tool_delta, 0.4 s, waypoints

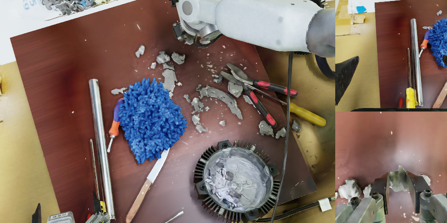R 51 1155 543, -6 97 24, 93 -2 36, 23. L -191 985 126, -19 57 80, 97 1 22, 101. Camera 1194, 0 96 29, 100 0 0

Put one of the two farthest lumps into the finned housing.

R368491422505491488477
